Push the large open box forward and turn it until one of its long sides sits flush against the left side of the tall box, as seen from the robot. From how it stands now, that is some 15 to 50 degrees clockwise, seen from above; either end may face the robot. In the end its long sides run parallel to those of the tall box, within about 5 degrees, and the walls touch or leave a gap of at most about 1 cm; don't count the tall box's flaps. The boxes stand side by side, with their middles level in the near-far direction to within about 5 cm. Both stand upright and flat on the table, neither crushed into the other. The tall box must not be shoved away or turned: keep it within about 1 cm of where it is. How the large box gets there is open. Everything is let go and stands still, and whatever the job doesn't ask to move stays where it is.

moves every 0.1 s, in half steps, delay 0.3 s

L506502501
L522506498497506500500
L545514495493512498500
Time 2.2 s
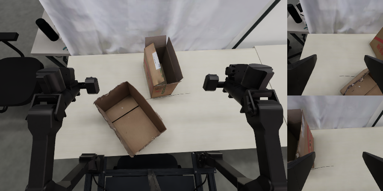C570 R581631323503565576600498497086 L434634322498565576600496505086

L569518491490516497500
L587524484489520496500
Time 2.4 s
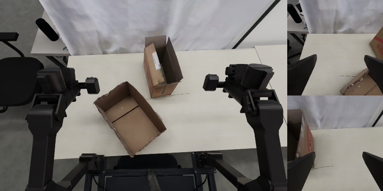C570 R581631323503565576600498497086 L434634322499565576600496505086

L603528475486524498500
L614534463484528500500
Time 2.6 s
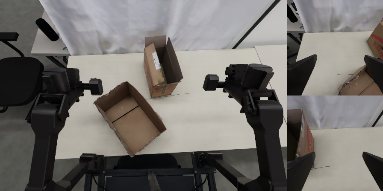C570 R581631323503565576600498497086 L440636321503567574600496500086

L624534450483530501500
L624536437482532504500
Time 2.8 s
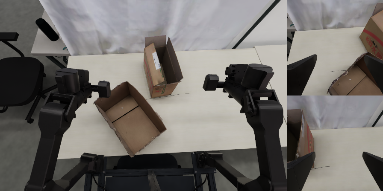C570 R581631323503565576600498497086 L450638319509570571600494493086

L623538423482534506500
L617538410483536508500
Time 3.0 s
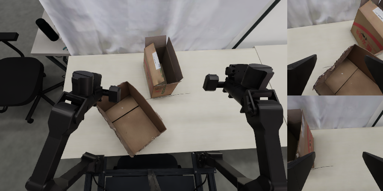C570 R581631323503565576600498497086 L462642314516574565598494483086

L610538397482536509500
L597536390484536512500
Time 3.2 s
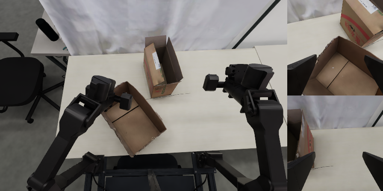C570 R581631323503565576600498497086 L475646307522578558596494472086

L583530386490534513500
L570528386492534512500
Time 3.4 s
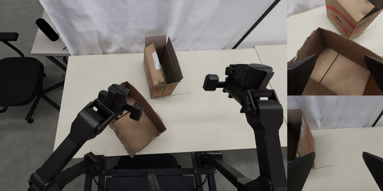C570 R581631323503565576600498497086 L487650298527582550592495460086

L554528388493532513500
L540524396496528514500
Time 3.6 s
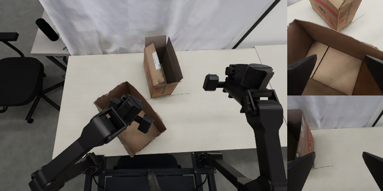C570 R581631323503565576600498497086 L496653286529586543586496449086

L529520405497526512500
L521516420497522510500
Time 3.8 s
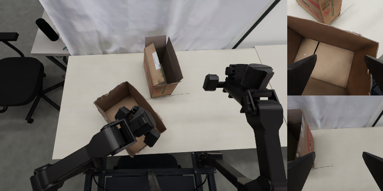C570 R581631323503565576600498497086 L503656274530588537580498440086

L512514434499518508500
L507508451501512507500
